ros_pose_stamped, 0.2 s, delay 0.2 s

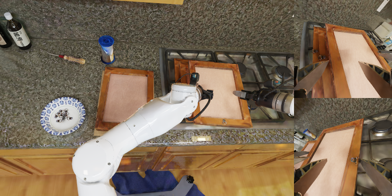R 583 -353 153, 64 41 -64, 16 -89 -42, 85. L 605 -161 144, 53 -54 -66, -41 -84 35, 85. Camera 151 199 878, 50 -14 -86, -10 -99 11
right_pose: {position: {x: 0.5828, y: -0.3527, z: 0.1533}, orientation: {x: -0.906, y: 0.001, z: -0.355, w: 0.229}}
right_gripper: {position: 0.0854}
left_pose: {position: {x: 0.6053, y: -0.1612, z: 0.1443}, orientation: {x: 0.900, y: -0.139, z: 0.332, w: 0.247}}
left_gripper: {position: 0.0854}

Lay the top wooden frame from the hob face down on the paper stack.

right_pose: {position: {x: 0.5828, y: -0.3412, z: 0.1598}, orientation: {x: -0.902, y: -0.006, z: -0.356, w: 0.244}}
right_gripper: {position: 0.0846}
left_pose: {position: {x: 0.5964, y: -0.1750, z: 0.1513}, orientation: {x: 0.894, y: -0.150, z: 0.330, w: 0.263}}
